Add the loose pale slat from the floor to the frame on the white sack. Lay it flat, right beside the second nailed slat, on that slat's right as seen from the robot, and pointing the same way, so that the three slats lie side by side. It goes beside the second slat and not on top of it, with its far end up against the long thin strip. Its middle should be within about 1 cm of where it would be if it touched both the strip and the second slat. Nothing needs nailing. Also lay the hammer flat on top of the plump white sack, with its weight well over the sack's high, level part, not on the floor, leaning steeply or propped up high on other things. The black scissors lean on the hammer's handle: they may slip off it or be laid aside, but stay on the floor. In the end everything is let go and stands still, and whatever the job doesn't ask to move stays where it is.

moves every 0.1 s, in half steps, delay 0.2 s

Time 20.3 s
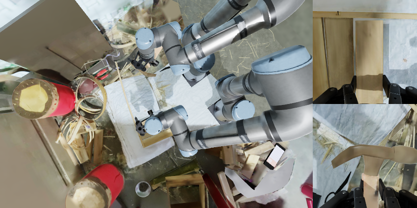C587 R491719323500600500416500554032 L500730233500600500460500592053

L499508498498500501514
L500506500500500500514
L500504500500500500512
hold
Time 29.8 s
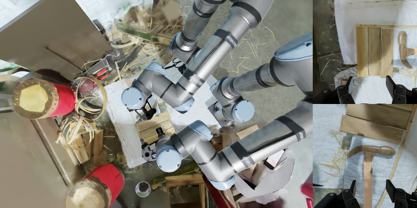C587 R482701260500600500419500441062 L512687213500600500460500592067

hold
hold
hold
hold
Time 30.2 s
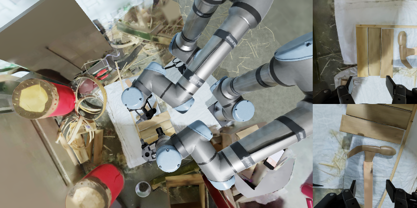C587 R482701260500600500419500441062 L512687213500600500460500592067

hold
hold
hold
hold
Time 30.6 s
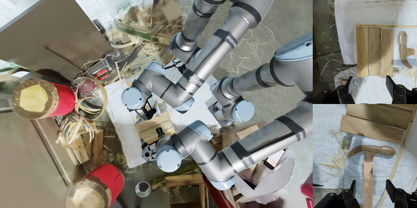C587 R482701260500600500419500441062 L512687213500600500460500592067

done
